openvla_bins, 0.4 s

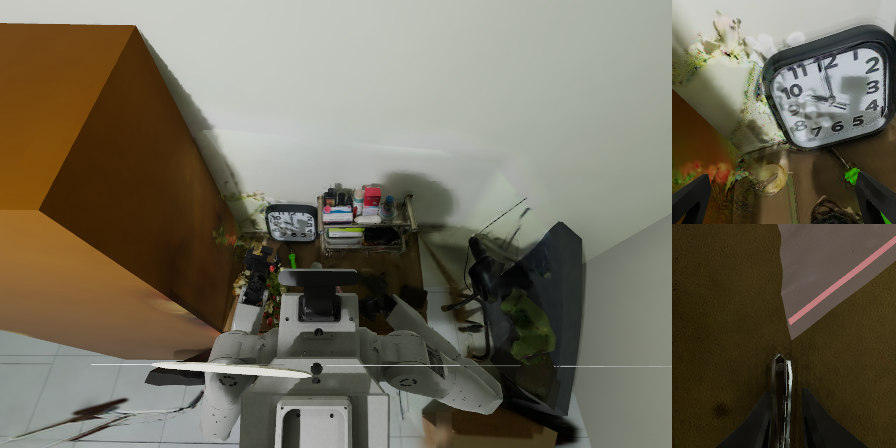R 107 396 1500, -52 32 79, 20 -85 48, 19. L -284 109 1310, 1 -61 79, 93 29 22, 89. Camera 1520, 1 -49 -87

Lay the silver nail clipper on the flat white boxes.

128 128 128 128 128 128 13 128 128 128 128 128 128 253
